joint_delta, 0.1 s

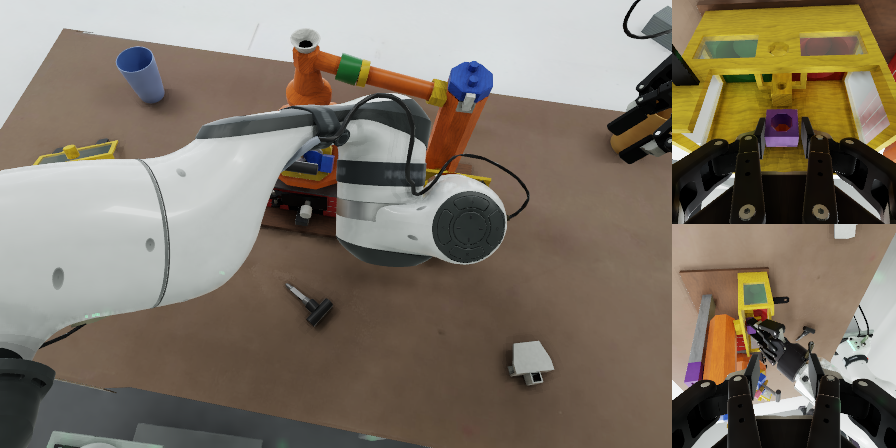R joints 40 5 -46 -89 34 79 87, 526 -280 352, -19 50 -84, -98 -6 18, 48. L joints -38 22 -16 -101 54 139 97, 553 -99 130, 61 -3 -79, 3 100 -1, 37. Camera 140 4 763, 45 8 -89, 19 -98 1

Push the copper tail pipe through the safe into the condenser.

R500500500500500500500501 L499498500496509499498509
